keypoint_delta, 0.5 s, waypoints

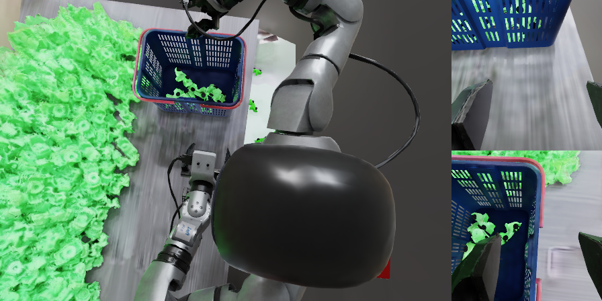R -78 540 378, -67 74 -1, 1 2 100, 65. L -38 669 115, 13 48 87, 99 0 -15, 79. Camera 733, 0 99 17, 100 0 0

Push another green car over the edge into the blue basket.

R502490500492492494488490503 L500500500504500499495500501
